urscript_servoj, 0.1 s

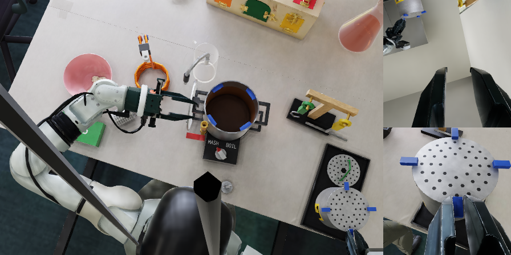R joints 47 -47 -60 -11 44 16 65, 144 -348 134, 79 34 -51, 39 -92 0, 9. L joints -39 104 -31 -21 98 12 50, 246 93 262, 25 -94 -22, 95 19 27, 23. Camera 87 24 936, 18 7 -98, 38 -92 0
servoj([0.8155, -0.8221, -1.0388, -0.1833, 0.7722, 0.2841, 1.1324]) # right
rq_move(228) # right
servoj([-0.6840, 1.8192, -0.5445, -0.3687, 1.7142, 0.2070, 0.8754]) # left
rq_move(184) # left

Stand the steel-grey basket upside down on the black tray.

servoj([0.8270, -0.8247, -1.0460, -0.1746, 0.7642, 0.2908, 1.1301]) # right
rq_move(255) # right
rq_move(180) # left
